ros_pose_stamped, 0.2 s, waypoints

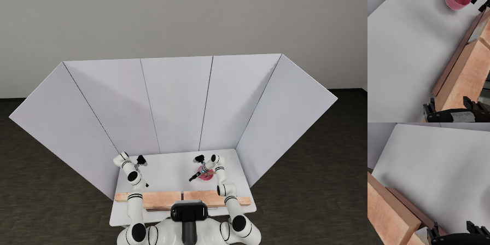R 401 -76 177, -5 46 -88, 51 -75 -42, 64. L 367 301 237, -14 -29 -95, -78 -56 29, 64. Camera -77 34 1421, 66 -4 -75, -5 -100 1
right_pose: {position: {x: 0.4006, y: -0.0765, z: 0.1771}, orientation: {x: -0.934, y: -0.263, z: -0.040, w: 0.238}}
right_gripper: {position: 0.0636}
left_pose: {position: {x: 0.3665, y: 0.3009, z: 0.2366}, orientation: {x: 0.882, y: -0.441, z: 0.000, w: 0.164}}
left_gripper: {position: 0.0636}

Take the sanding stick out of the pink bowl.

left_pose: {position: {x: 0.3712, y: 0.2853, z: 0.2515}, orientation: {x: 0.846, y: -0.503, z: 0.014, w: 0.175}}
